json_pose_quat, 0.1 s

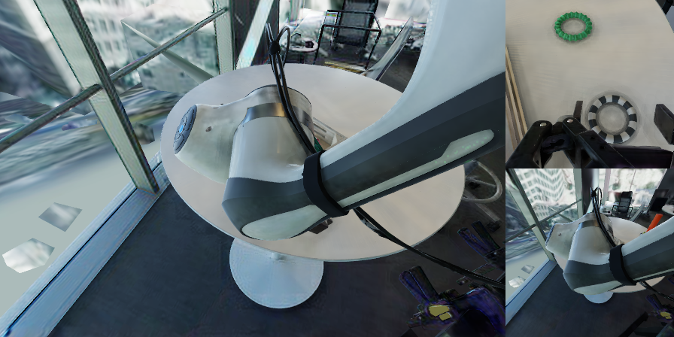R 481 248 42, -20 -68 -71, -96 28 0, 76. Camera 290 524 479, 60 -34 -73, -48 -88 1
{"arm": {"position": [0.481, 0.248, 0.042], "rotation": [0.307, 0.554, -0.739, 0.228], "gripper": 0.076}}

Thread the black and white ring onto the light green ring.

{"arm": {"position": [0.477, 0.255, 0.031], "rotation": [0.310, 0.546, -0.745, 0.227], "gripper": 0.077}}
